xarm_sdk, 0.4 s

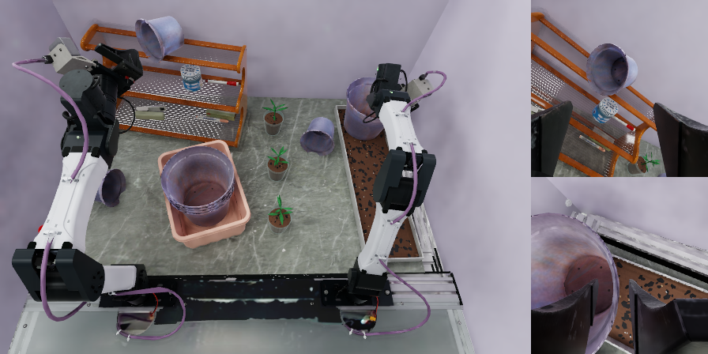R 522 -463 181, 43 -71 -56, -90 -40 -18, 34. L 442 308 424, 99 13 9, 5 -80 60, 88. Camera -179 -3 950, 51 -4 -86, -1 -100 4
right.set_servo_cartesian([522.2, -462.5, 180.9, -161.9, -54.1, -80.9])
right.set_gripper_position(327)
left.set_servo_cartesian([441.6, 308.3, 423.8, 81.1, -52.8, 104.8])
left.set_gripper_position(850)

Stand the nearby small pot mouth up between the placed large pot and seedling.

right.set_servo_cartesian([507.9, -441.3, 247.6, -164.5, -55.5, -74.8])
right.set_gripper_position(337)
